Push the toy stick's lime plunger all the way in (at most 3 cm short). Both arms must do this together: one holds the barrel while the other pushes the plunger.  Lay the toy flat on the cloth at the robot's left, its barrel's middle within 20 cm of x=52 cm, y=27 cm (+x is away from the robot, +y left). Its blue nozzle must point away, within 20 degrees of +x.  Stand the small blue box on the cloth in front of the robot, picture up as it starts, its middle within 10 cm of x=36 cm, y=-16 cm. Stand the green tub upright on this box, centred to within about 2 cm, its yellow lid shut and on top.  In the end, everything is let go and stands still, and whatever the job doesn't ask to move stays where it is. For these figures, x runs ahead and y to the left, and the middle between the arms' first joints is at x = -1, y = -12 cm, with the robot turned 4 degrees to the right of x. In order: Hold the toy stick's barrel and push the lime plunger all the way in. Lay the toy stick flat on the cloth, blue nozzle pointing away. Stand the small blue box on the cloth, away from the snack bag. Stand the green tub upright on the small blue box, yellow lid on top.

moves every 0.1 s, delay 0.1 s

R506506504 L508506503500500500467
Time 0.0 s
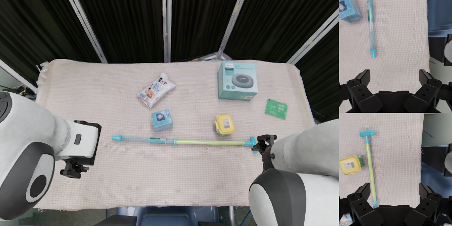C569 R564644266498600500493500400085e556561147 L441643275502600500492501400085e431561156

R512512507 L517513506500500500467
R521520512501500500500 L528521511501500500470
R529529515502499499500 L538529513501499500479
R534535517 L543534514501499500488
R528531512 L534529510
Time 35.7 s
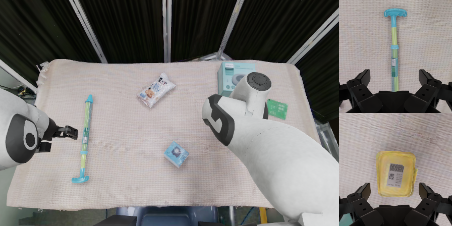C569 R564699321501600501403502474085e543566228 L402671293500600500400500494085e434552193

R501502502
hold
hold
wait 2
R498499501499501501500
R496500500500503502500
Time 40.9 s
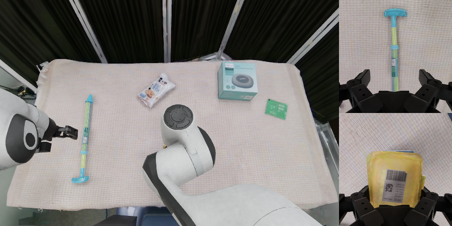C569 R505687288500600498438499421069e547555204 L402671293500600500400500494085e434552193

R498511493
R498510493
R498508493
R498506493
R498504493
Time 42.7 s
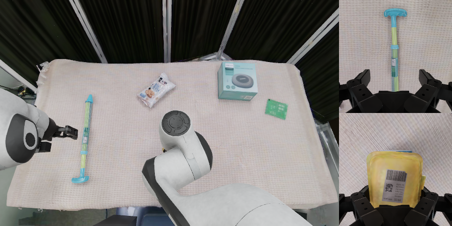C569 R504691286500600500437500422069e545556205 L402671293500600500400500494085e434552193

R502499498
R502499498
R502499499
R502499499
R502499499
R502499499
R502499499
R502499499
R502499499
R502499499
R501499500
hold
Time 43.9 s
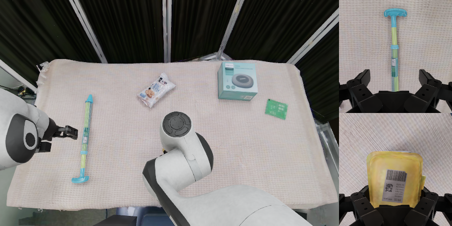C569 R504691286500600499437500423069e546555204 L402671293500600500400500494085e434552193

hold
hold
R500499501500500500517
R500499501500500500517
R499499501500500500517
R498499502500500500510
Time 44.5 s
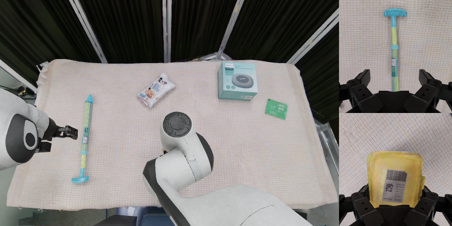C569 R504691286500600499437500423079e546555204 L402671293500600500400500494085e434552193

R499490500
R499481499499500499500
R500462499
R500446498
R507434495
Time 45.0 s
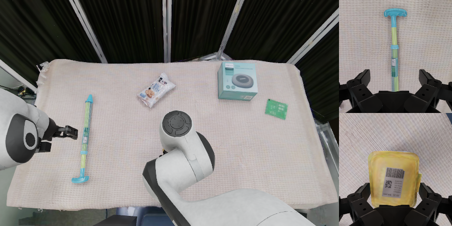C569 R504687285500600499437500423085e549554201 L402671293500600500400500494085e434552193

R514428491
R524431484
R532436479
R531449480
R527461481
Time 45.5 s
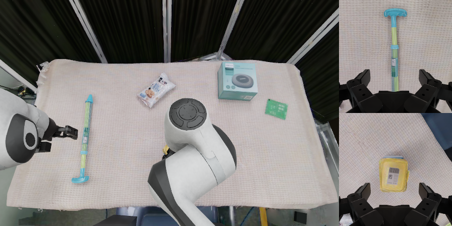C569 R510661281499600499437498422085e565552188 L402671293500600500400500494085e434552193

R518478486
R511490491
R507497495500500497500
R506500498499500497500
R506500500499500496500
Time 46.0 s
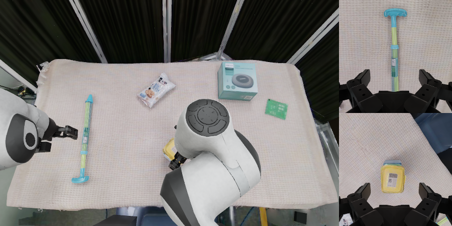C569 R513656277498600499437498422085e573553181 L402671293500600500400500494085e434552193

R506499501500500497500
R506499501500500497500
R506499501500500497500
R506499501500500497500
R506498502500500497500
R505498501
R504499501
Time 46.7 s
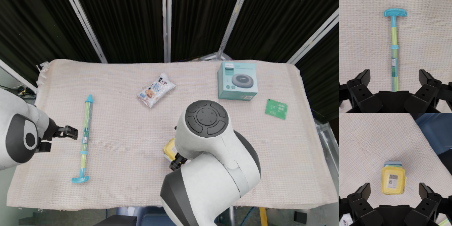C569 R513656277499600499437499422085e573553181 L402671293500600500400500494085e434552193

R503499501
R502499501
R502499501
R502499501
R502499502
R501499502
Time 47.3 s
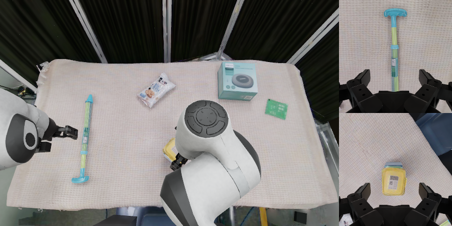C569 R514656277500600499437499422085e572553180 L402671293500600500400500494085e434552193

R500499502
R500499502
R499499502
R500499502
R500499502
R500499502
R499499502
R499499502
R499499502
R499499502
R499499502
R500499502
R500499502
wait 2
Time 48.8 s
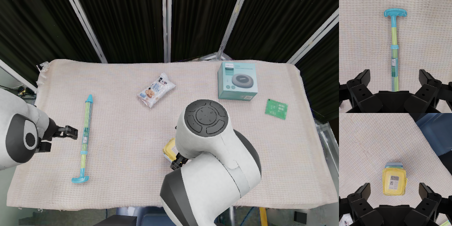C569 R514656277500600499437499422085e572553180 L402671293500600500400500494085e434552193

hold
hold
hold
hold
hold
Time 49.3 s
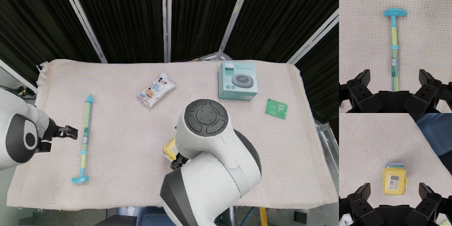C569 R514655277500600499437499422085e572553180 L402671293500600500400500494085e434552193

done
